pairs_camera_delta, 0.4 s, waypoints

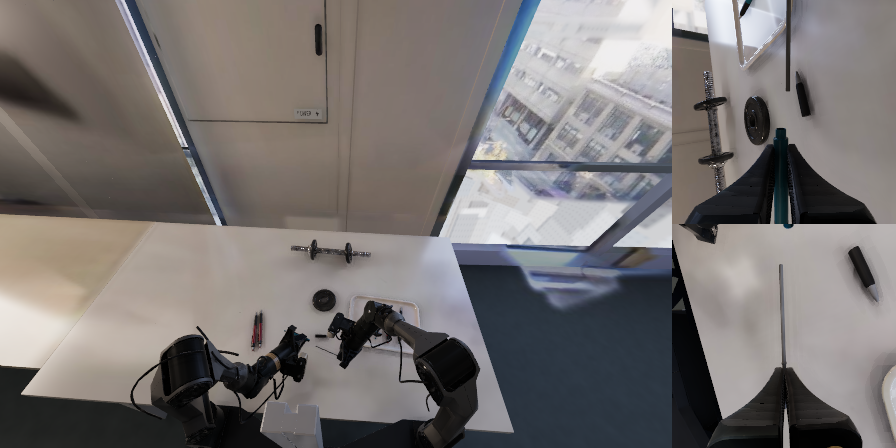R 17 420 826, -44 77 46, 34 -33 88, 1. L -113 382 861, 49 -11 86, -21 95 24, 9. Camera 952, 1 -71 -71

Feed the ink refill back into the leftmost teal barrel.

R: position x=-1 y=-2 z=+2 rotation rx=-0.1 ry=+0.3 rz=+0.4 grip=-1 | L: position x=+5 y=+4 z=-1 rotation rx=-0.4 ry=-0.3 rz=+0.5 grip=-9
